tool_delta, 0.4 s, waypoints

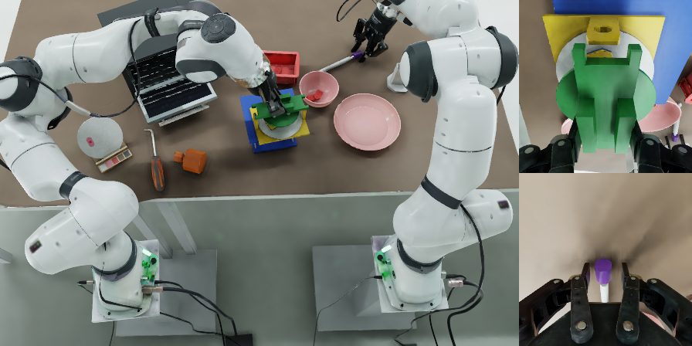R 313 1151 962, -38 91 -19, 45 0 -89, 42. L 47 989 663, 39 91 10, -24 0 97, 45. Camera 1165, -1 91 42, 100 1 0

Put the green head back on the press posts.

R501500500499500499501 L501500500500500500460
